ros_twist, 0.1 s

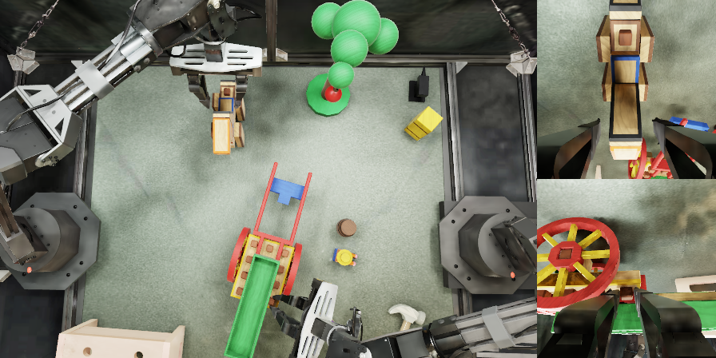R -117 -17 101, 21 62 -75, -95 31 -1, 13. L 259 90 178, -34 -1 -94, 1 -100 1, 44. Camera 14 -3 861, 15 1 -99, 1 -100 0

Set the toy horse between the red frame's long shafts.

right_twist: {linear: {x: 0.000, y: 0.000, z: 0.000}, angular: {x: 0.00, y: 0.00, z: 0.00}}
right_gripper: {position: 0.000}
left_twist: {linear: {x: 0.005, y: 0.003, z: -0.004}, angular: {x: 0.00, y: 0.00, z: 0.00}}
left_gripper: {position: 0.046}
